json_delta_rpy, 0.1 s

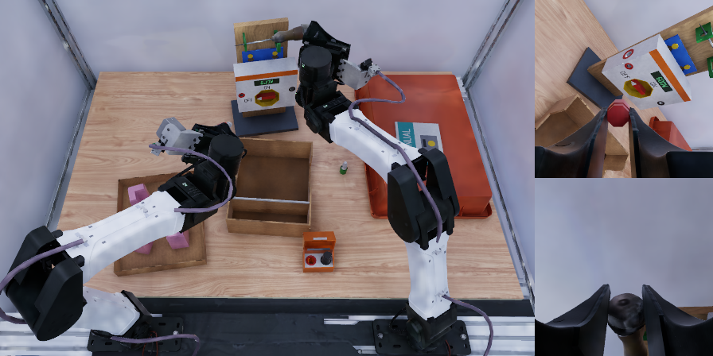R 585 -81 320, 96 -29 0, 1 4 -100, 31. L 373 125 243, 95 26 -20, 31 -55 78, 18. Camera -164 10 947, 51 2 -86, 1 -100 -1

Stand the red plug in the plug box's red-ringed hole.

{"right": {"position": {"x": -0.4, "y": 2.6, "z": -0.1}, "grip": 0.29}, "left": {"position": {"x": -8.5, "y": -1.2, "z": -2.1}, "rotation": {"roll": 0.9, "pitch": 1.0, "yaw": -0.6}, "grip": 0.00}}
